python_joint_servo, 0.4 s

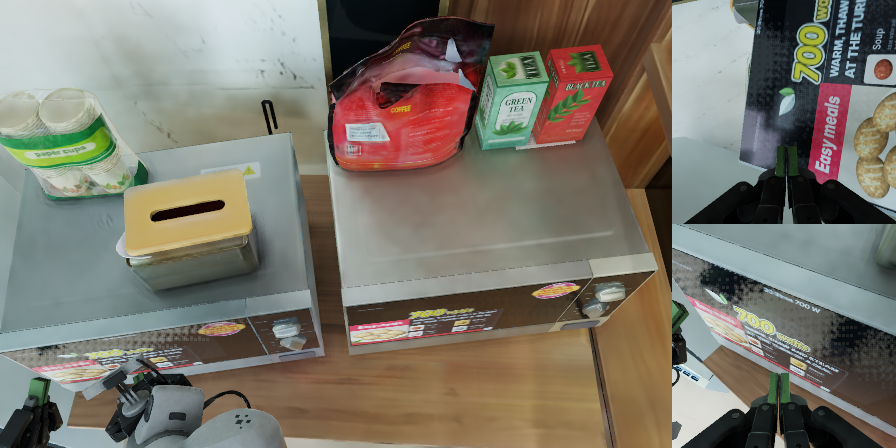R joints 52 35 20 -95 -85 175 77, 216 565 242, 25 74 -63, 95 -33 -1, 0. L joints 145 48 -34 -131 -81 86 -99, 119 719 207, 84 30 45, 42 16 -89, 0. Camera 236 157 1122, 37 31 -88, 55 -83 -6
right.servo_j([0.906, 0.602, 0.351, -1.666, -1.483, 3.055, 1.344])
right.gripper.move(0.000)
left.servo_j([2.528, 0.832, -0.595, -2.279, -1.411, 1.502, -1.732])
left.gripper.move(0.000)

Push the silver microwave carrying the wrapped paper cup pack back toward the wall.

right.servo_j([0.904, 0.594, 0.351, -1.674, -1.479, 3.054, 1.342])
left.servo_j([2.528, 0.832, -0.595, -2.279, -1.410, 1.502, -1.732])
